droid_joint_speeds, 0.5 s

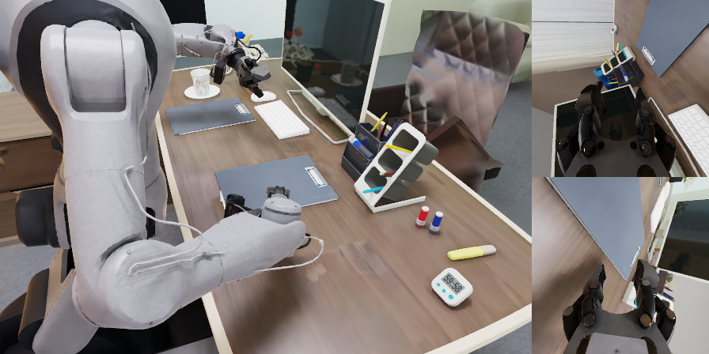R joints -91 -41 63 -103 -154 -11 -37, 315 -111 71, 29 82 -49, 32 40 86, 51. L joints 75 -32 -75 -91 139 -1 64, 406 241 239, 26 -90 -35, -10 34 -94, 51. Camera 51 -771 675, 27 76 -59, 94 -35 -1

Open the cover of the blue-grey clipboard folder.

[0.23, -0.01, -0.29, 0.15, -0.17, 0.21, -0.03, 0.58, 0.01, 0.01, -0.01, 0.00, -0.01, 0.00, 0.00, 0.59]
